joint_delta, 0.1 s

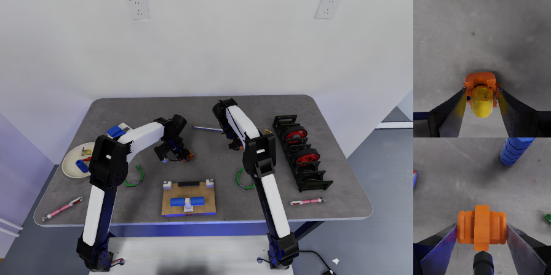R joints 21 143 135 -85 19 104, 464 -200 64, 4 -34 -94, -100 -10 -1, 55. L joints -28 129 103 -50 6 -151, 423 47 40, 14 -21 -97, 85 53 1, 37. Camera -126 -53 815, 64 -1 -76, -1 -100 0

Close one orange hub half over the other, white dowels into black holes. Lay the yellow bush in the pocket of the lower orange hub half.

R501500499500497503459 L500498502497499499501
